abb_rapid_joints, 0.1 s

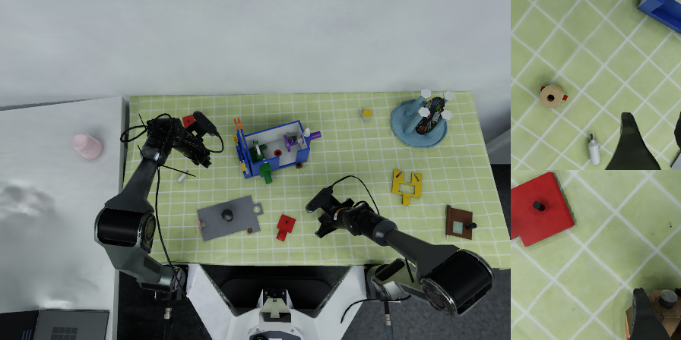R joints 35 80 -23 11 20 -21, 180 -159 32, 20 20 -96, 70 -72 0, 22. L joints -8 100 -75 -12 61 43, 355 209 124, 9 -18 -98, -74 -68 5, 34. Camera -4 -1 999, 33 5 -94, 0 -100 -6
T_ROB_R: MoveAbsJ [35.0,80.1,-22.7,11.0,19.9,-20.7], vmax, fine, tool0;
T_ROB_R: g_MoveTo 21.7;
T_ROB_L: MoveAbsJ [-7.8,99.5,-75.0,-11.6,61.3,42.8], vmax, fine, tool0;
T_ROB_L: g_MoveTo 34.3;

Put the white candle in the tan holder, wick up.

T_ROB_R: g_MoveTo 10.2;
T_ROB_L: MoveAbsJ [-4.8,100.6,-72.1,-7.0,59.9,40.7], vmax, fine, tool0;
T_ROB_L: g_MoveTo 35.1;
